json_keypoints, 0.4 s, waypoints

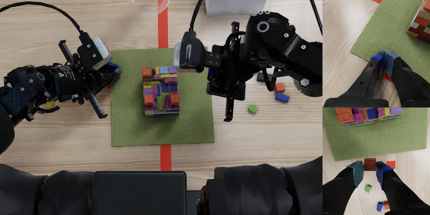R 256 -86 81, 2 29 -96, 99 -15 -3, 14. L 315 86 13, 38 -70 -61, -88 -47 0, 0. Camera -15 -2 849, 29 1 -96, -3 -100 -1
{"right": {"points": [253.8, -120.7, 196.0, 238.9, -83.7, 81.5, 272.9, -88.7, 80.6]}, "left": {"points": [269.4, 169.6, 86.5, 305.8, 81.4, 13.0, 323.4, 90.9, 13.0]}}

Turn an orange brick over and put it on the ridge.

{"right": {"points": [286.5, -47.0, 214.1, 276.9, -9.3, 100.1, 296.9, -9.9, 100.0]}, "left": {"points": [269.8, 169.2, 87.6, 306.6, 80.5, 15.0, 324.2, 90.0, 15.0]}}
